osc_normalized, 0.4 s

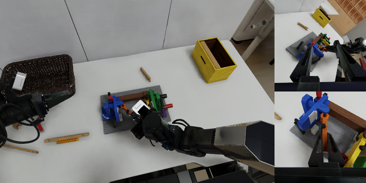R 282 6 91, 73 47 -50, 56 -82 6, 9. L 336 200 227, 32 -93 -18, -70 -36 61, 49. Camera 43 44 671, 49 -11 -86, -22 -98 0

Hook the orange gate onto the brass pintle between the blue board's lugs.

[0.051, 0.024, 0.000, 0.000, -0.001, 0.026, 1.00, 0.000, 0.000, 0.000, 0.000, 0.000, 0.000, -0.09]
